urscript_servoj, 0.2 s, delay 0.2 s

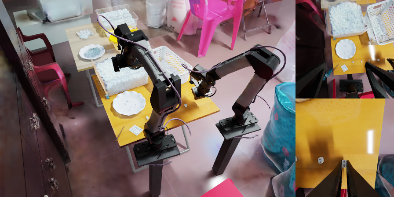R joints 33 82 34 -25 6 28, 228 -104 37, 30 7 -95, 8 -100 -4, 9. L joints 13 74 91 -79 5 12, 274 275 319, 47 1 -88, -1 -100 -1, 90. Camera -559 448 991, 66 -21 -72, -31 -95 -1
servoj([0.5778, 1.4375, 0.5862, -0.4339, 0.1069, 0.4847]) # right
rq_move(229) # right
servoj([0.2211, 1.2916, 1.5846, -1.3774, 0.0949, 0.2078]) # left
rq_move(0) # left

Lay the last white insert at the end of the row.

servoj([0.5772, 1.4603, 0.5608, -0.4069, 0.1470, 0.4827]) # right
rq_move(237) # right
